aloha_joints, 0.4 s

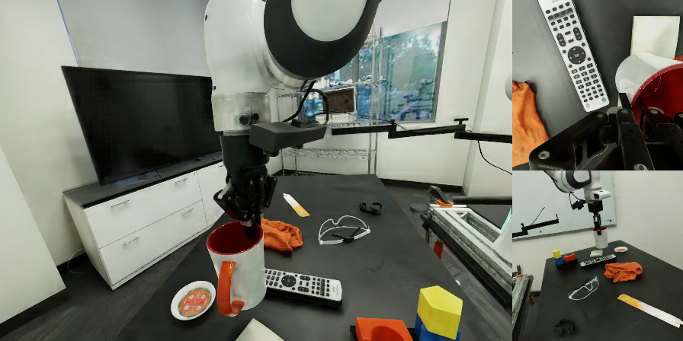R joints 2 9 14 -127 1 138 39, 532 163 163, 1 8 -100, 42 90 8, 9. Camera 425 455 360, 28 -92 -28, -96 -25 -12
[0.038, 0.165, 0.236, -2.218, 0.025, 2.408, 0.686, 0.10]

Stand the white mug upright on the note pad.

[0.126, 0.179, 0.267, -2.274, -0.022, 2.499, 0.837, 0.00]
